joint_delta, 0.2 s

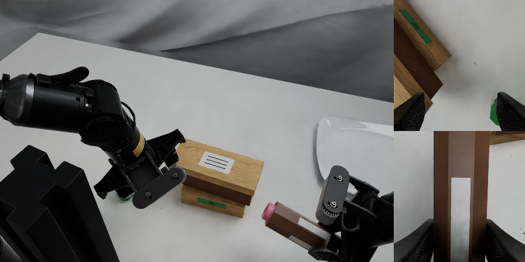R joints 1 78 -35 34 53 -101, 199 -193 115, 5 46 -89, 99 -14 -1, 42. L joints -40 84 -46 10 42 74, 215 104 121, 28 -11 -95, -74 61 -29, 64. Camera -100 -86 616, 66 23 -72, 32 -95 0

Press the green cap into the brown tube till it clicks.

R500500500500499500489 L493458594672458514501
